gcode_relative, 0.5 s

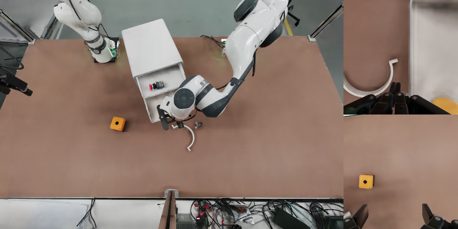R 568 -557 462, 7 1 -100, -9 -100 -2, 85. L 576 41 160, -11 -7 -99, -94 -31 12, 0. Camera 826 28 938, -33 -2 -94, 0 100 -2

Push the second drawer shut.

T2 G91 G1 X-49.4 Y-17.0 Z-2.0 A-1.5 B4.5 C0.0 S0.0
